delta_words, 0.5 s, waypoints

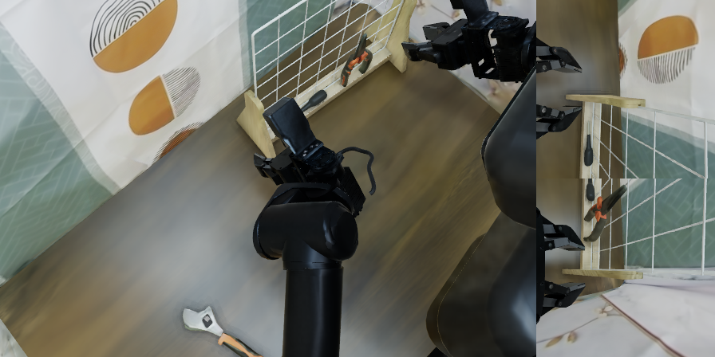R 290 814 552, -45 70 55, 78 0 63, 51. L 9 815 324, -43 72 54, 78 0 63, 51. Camera 944, 0 95 32, 100 0 0

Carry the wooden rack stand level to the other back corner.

R right 4 down 2 away 10 cw 1 tipright 1 close 1 L right 4 up 4 away 22 tipaway 1 cw 1 tipleft 1 close 1
